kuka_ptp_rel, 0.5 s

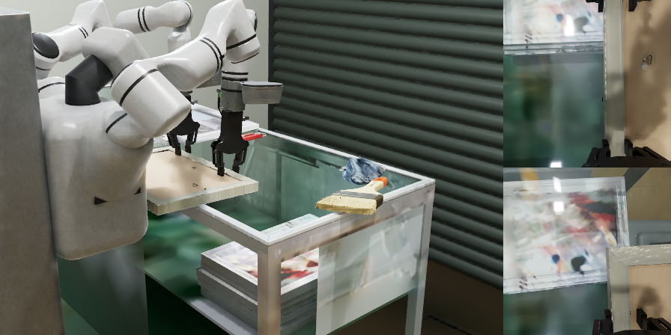R joints 111 91 -150 -36 -63 -96 324, 335 9 31, -10 1 -100, -99 3 10, 36. L joints -72 -63 122 83 83 101 -141, 338 200 33, 0 0 -100, -100 1 0, 25. Camera -479 -1073 494, 60 73 -32, 77 -63 0

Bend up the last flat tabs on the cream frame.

R: PTP_REL {A1 -1.82, A2 -4.17, A3 1.85, A4 -13.31, A5 -3.97, A6 4.59, A7 8.66}
R: GRIP(15.6)
L: PTP_REL {A1 0.00, A2 0.00, A3 0.02, A4 0.00, A5 -0.05, A6 0.04, A7 0.10}
L: GRIP(15.6)
